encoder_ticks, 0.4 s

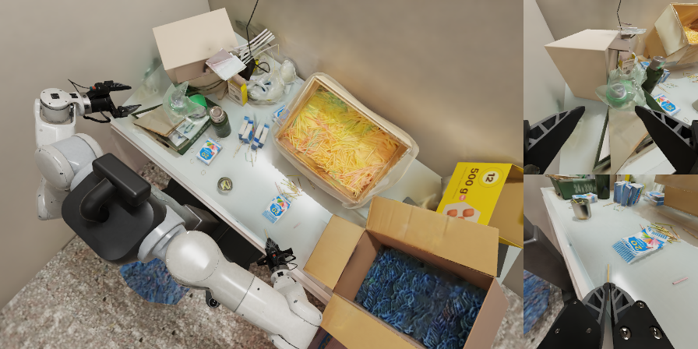R joints -18 -6 -69 -90 38 -45 -2, 136 -340 20, 41 61 -68, 83 -56 0, 3. L joints 130 -76 -150 -122 -8 29 -71, 252 406 232, 75 -31 -58, -37 -93 0, 82. Camera 153 -295 1231, 16 12 -98, 60 -80 0
1838,1983,1262,1023,2484,1539,2026,3,3531,1186,344,665,1958,2374,1237,82

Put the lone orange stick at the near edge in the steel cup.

1876,2036,1279,974,2463,1585,2060,0,3531,1186,344,665,1958,2374,1237,82
